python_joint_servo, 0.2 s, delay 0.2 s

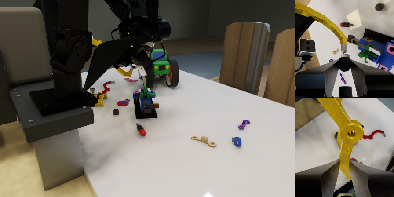R joints 9 95 41 -33 -48 63, 221 -84 217, -10 76 -64, 83 42 37, 15. L joints -26 123 80 -34 47 -7, 318 -50 194, -22 -70 -68, 30 62 -73, 21. Camera -146 -737 383, 56 74 -37, 79 -61 0
right.servo_j([0.161, 1.658, 0.722, -0.581, -0.844, 1.093])
right.gripper.move(0.015)
left.servo_j([-0.446, 2.145, 1.398, -0.602, 0.812, -0.129])
left.gripper.move(0.021)

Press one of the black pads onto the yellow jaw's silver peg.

right.servo_j([0.157, 1.657, 0.721, -0.566, -0.807, 1.098])
right.gripper.move(0.000)
left.servo_j([-0.457, 2.103, 1.344, -0.564, 0.787, -0.163])
left.gripper.move(0.009)
